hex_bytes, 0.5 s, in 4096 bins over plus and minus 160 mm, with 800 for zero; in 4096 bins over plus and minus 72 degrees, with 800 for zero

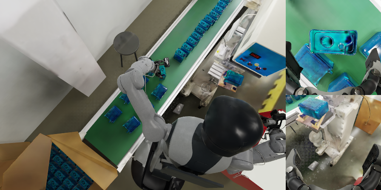R 835 1050 154, -6 28 96, 100 -1 7, 121. L 149 1158 493, 58 80 17, 16 9 -98, 120. Camera 1290, 0 97 24, 100 0 0

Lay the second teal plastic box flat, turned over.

8008008008008008000009198048AA7F75CF804006
